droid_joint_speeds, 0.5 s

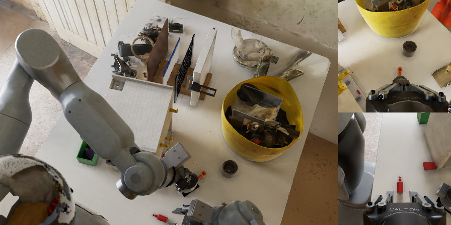R joints -131 -7 77 131 33 -18 -47, 233 -136 58, -7 55 -83, 99 13 0, 34. L joints 139 80 -106 -120 -151 0 -73, 360 -128 124, 44 -23 -87, -47 -88 0, 0. Camera 43 -229 1156, 40 22 -89, 47 -88 0

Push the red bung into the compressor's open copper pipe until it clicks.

[-0.26, -0.31, -0.09, -0.06, 0.05, 0.05, 0.45, 0.67, 0.00, 0.00, 0.00, 0.00, 0.00, 0.00, 0.00, 1.00]
